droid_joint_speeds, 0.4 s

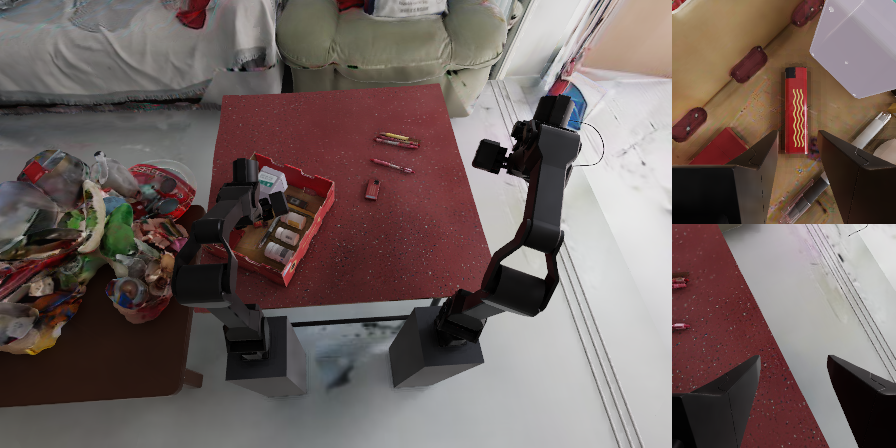R joints -27 81 78 -57 0 0, 308 -386 221, 45 -23 -86, -45 -89 1, 50. L joints -1 90 48 -26 -7 -16, 334 243 45, 38 11 -92, 28 -96 1, 29. Camera -174 43 879, 49 -2 -87, -6 -100 -1

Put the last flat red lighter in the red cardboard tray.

[0.00, 0.00, 0.00, 0.00, 0.00, 0.00, 0.41, -0.39, 0.00, 0.87, -0.99, -0.05, -0.15, 0.41]
